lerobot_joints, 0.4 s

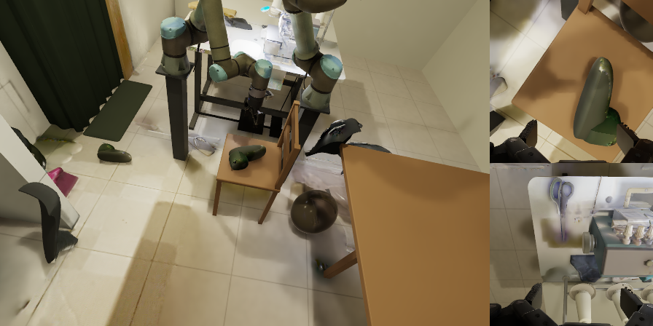R joints 46 -126 111 -95 -70 -41, 376 -436 1149, 46 4 -89, -2 100 3, 88. L joints -39 -62 125 -155 -92 106, -201 -69 670, -4 -1 -100, -81 -59 3, 87. Camera -1175 -53 1536, 63 -3 -78, 16 -97 16
{"right_j1.pos": 45.7, "right_j2.pos": -126.0, "right_j3.pos": 111.2, "right_j4.pos": -94.6, "right_j5.pos": -70.0, "right_j6.pos": -40.9, "right_grip.pos": 100, "left_j1.pos": -38.8, "left_j2.pos": -62.1, "left_j3.pos": 125.2, "left_j4.pos": -154.7, "left_j5.pos": -91.5, "left_j6.pos": 105.7, "left_grip.pos": 100}

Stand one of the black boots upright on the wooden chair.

{"right_j1.pos": 45.7, "right_j2.pos": -126.0, "right_j3.pos": 111.2, "right_j4.pos": -94.6, "right_j5.pos": -70.0, "right_j6.pos": -40.9, "right_grip.pos": 100, "left_j1.pos": -43.3, "left_j2.pos": -54.1, "left_j3.pos": 116.8, "left_j4.pos": -152.7, "left_j5.pos": -90.3, "left_j6.pos": 114.2, "left_grip.pos": 100}
